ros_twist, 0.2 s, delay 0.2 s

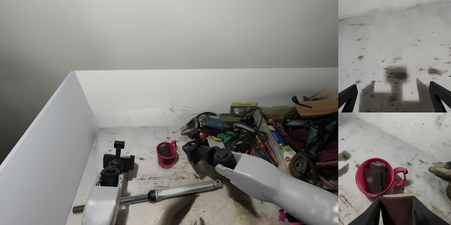R 596 -28 199, 66 53 -53, 64 -77 2, 38. L 596 286 108, 79 7 -61, -1 -99 -13, 89. Base. Camera 156 62 836, 72 -1 -69, 0 -100 1

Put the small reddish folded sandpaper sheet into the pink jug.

right_twist: {linear: {x: 0.016, y: 0.024, z: 0.012}, angular: {x: 0.10, y: -0.07, z: -0.07}}
right_gripper: {position: 0.027}
left_twist: {linear: {x: 0.000, y: 0.000, z: 0.000}, angular: {x: 0.00, y: 0.00, z: 0.00}}
left_gripper: {position: 0.089}
cmd_vel: {linear: {x: 0.000, y: 0.000}, angular: {z: 0.00}}
